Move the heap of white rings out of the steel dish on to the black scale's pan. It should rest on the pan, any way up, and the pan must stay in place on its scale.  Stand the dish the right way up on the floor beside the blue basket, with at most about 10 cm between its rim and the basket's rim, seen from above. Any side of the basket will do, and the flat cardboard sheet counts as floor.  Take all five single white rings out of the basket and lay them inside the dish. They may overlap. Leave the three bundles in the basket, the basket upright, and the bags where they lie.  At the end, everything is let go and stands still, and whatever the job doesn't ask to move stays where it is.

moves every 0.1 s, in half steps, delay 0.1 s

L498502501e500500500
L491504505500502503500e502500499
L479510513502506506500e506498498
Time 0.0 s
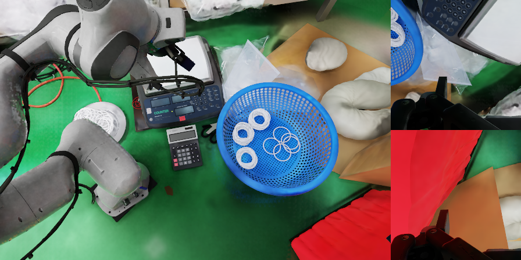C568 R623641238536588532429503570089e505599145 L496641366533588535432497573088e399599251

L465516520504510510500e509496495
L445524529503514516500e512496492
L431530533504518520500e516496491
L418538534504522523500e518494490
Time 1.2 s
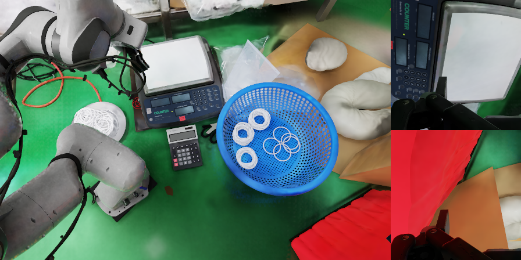C568 R623641238536588532429503570089e505599145 L461656379515594530465477591088e408596247

L363564486488544529500e529494488
L366564476485544526500e529494488
L369564468484546524500e528494489
L375562460484546522500e528496489
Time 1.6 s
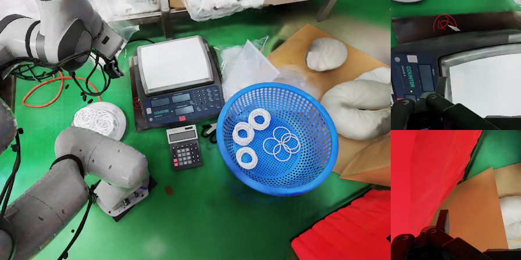C568 R623641238536588532429503570089e505599145 L441665378508597523489478597088e413595245

L380560453483546517500e528496489
L388558447482544516500e526498488
L395556443482542513500e525498489
L405552442484540512500e523498490
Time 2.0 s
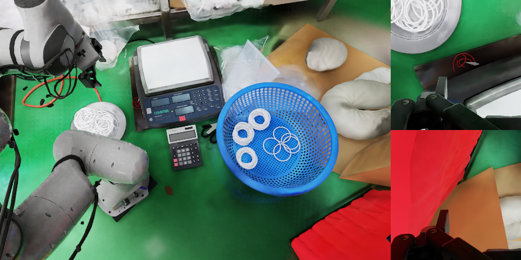C568 R623641238536588532429503570089e505599145 L423674373503599514512485598088e417594244

L415548441484538509500e522498492
L425544441482536507500e520500493
L435540443484532506500e518500493
L444534448485528505500e513500494
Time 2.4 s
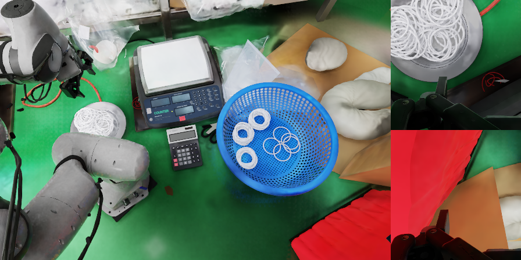C568 R623641238536588532429503570089e505599145 L410680365501600507530493595088e421593243

L455528454489524502500e512502492
L466522461491520502500e509504492
L475516468493514501500e506504492
L485510476494510502500e502504493
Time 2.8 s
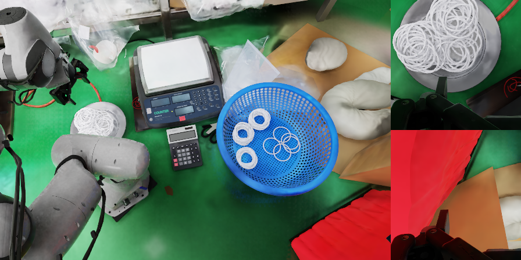C568 R623641238536588532429503570089e505599145 L404684360501600502540498592088e423593243

L490506482496506501500
L494506487496504501500
L494504487
L494504487
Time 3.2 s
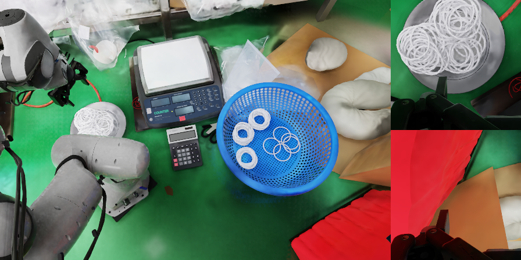C568 R623641238536588532429503570089e505599145 L403685359501600502541498591088e423593243

L494504487
L496502490
L498500494
hold
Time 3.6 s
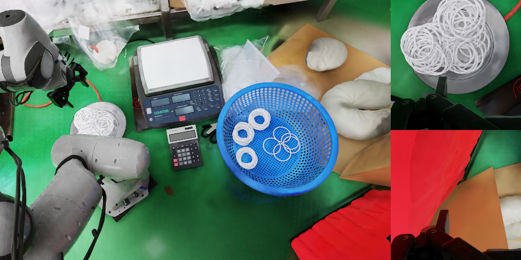C568 R623641238536588532429503570089e505599145 L402685358500600500542500591088e423593243

hold
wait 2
L506508500500508500500
L510518499500516500500
L523546499499534498485
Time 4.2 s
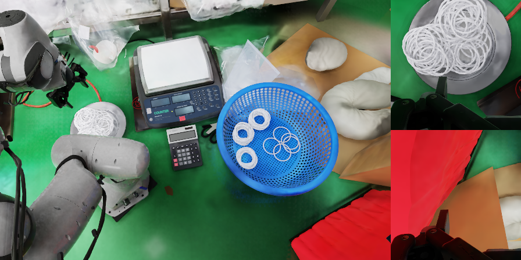C568 R623641238536588532429503570089e505599145 L402685358500600499543500590088e423593243

L537570500499550496485
L549594505500566494474
L558610508499576493484
L553614509499576493475
